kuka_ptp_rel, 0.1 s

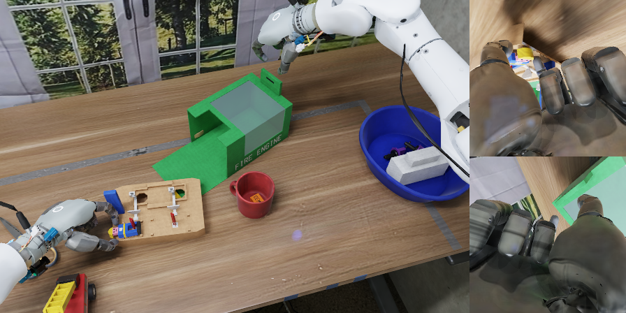R joints 8 -38 -44 -55 -50 39 34, 747 -242 221, 22 -24 -95, -90 -42 -10, 40, tips -60 -137 234, -56 -187 236, -23 -142 136, -2 -144 133, 17 -151 126. L joints 47 52 24 -81 23 -34 -15, 514 202 40, -4 -39 -92, 99 -13 1, 36, tips -79 141 220, -80 186 221, -45 148 126, -24 150 123, -4 157 116. Camera 39 67 852, 59 -17 -79, -28 -96 0

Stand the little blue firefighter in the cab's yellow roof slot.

R: GRIP(41.9)
L: PTP_REL {A1 0.06, A2 0.04, A3 -0.04, A4 -0.11, A5 -0.04, A6 0.07, A7 -0.05}
L: GRIP(37.9)
